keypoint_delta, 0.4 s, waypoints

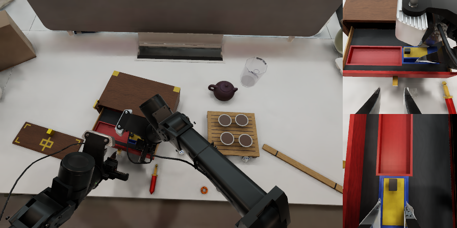R -94 672 238, -50 85 14, 29 1 96, 28. L -173 613 171, 21 69 69, 96 0 -29, 26. Camera 750, 0 90 44, 100 0 0

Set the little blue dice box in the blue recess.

R500501500497501484506502513 L500500500504499499495499502
